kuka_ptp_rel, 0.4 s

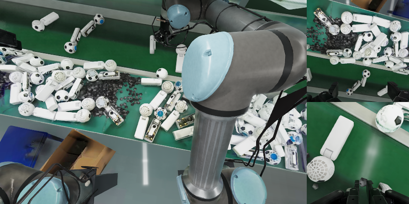R joints 94 -54 78 -114 -90 -12, 694 -116 97, 0 1 -100, -28 96 1, 16. L joints 72 -126 111 -102 -82 -17, 373 361 434, 48 0 -88, -1 100 -1, 88. Camera 69 -2 760, 39 -5 -92, -5 -100 3

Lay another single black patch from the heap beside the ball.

R: PTP_REL {A1 -2.00, A2 5.85, A3 -2.40, A4 -3.49, A5 0.04, A6 -4.72}
R: GRIP(0.2)
